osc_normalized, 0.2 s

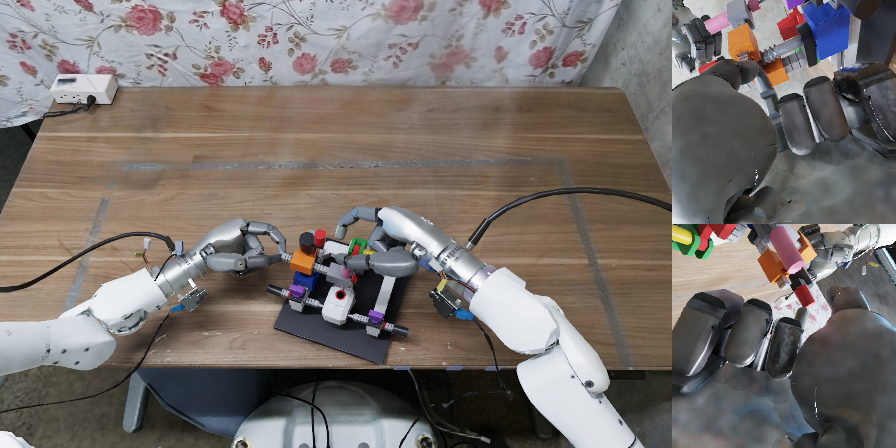R 407 -12 231, 3 83 -56, -100 5 2, 26, tips -51 -136 238, -49 -170 238, -18 -133 140, 0 -134 138, 15 -145 126. L 437 85 154, -36 -93 -1, 86 -33 -39, 0, tips -53 161 210, -55 167 212, -27 150 121, -12 153 121, 8 162 108. Camera 32 1 866, 55 -1 -84, -1 -100 0

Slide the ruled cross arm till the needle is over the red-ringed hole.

[0.000, 0.000, 0.000, 0.000, 0.000, 0.000, 0.40, 0.000, 0.000, 0.000, 0.000, 0.000, 0.000, 0.000, 0.000, 0.000, 0.000, 0.000, 0.000, 0.000, 0.000, 0.000, 0.005, 0.009, -0.002, 0.000, 0.000, 0.000, 1.00, 0.000, 0.000, 0.000, 0.000, 0.000, 0.000, 0.000, 0.000, 0.000, 0.000, 0.000, 0.000, 0.000, 0.000, 0.000]
